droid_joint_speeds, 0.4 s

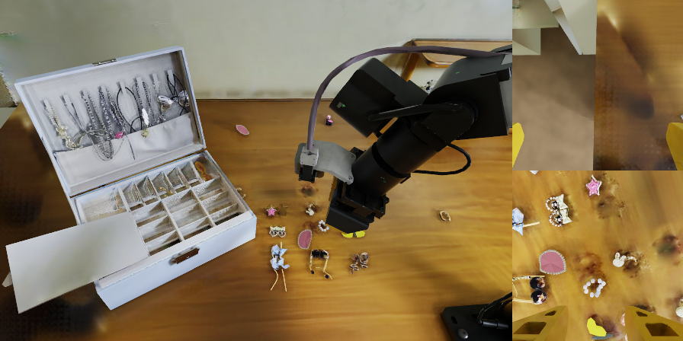R joints 48 79 43 -35 -4 -20, 178 -180 56, 16 30 -94, 93 -36 5, 36. L joints 13 77 98 -84 7 12, 270 445 304, 46 -1 -89, 0 -100 1, 94. Camera -119 -15 453, 69 -10 -71, -9 -99 4

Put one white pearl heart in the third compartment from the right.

[0.00, 0.00, 0.00, 0.00, 0.01, 0.01, 0.61, 0.00, 0.00, 0.00, 0.00, 0.00, 0.00, 0.00]
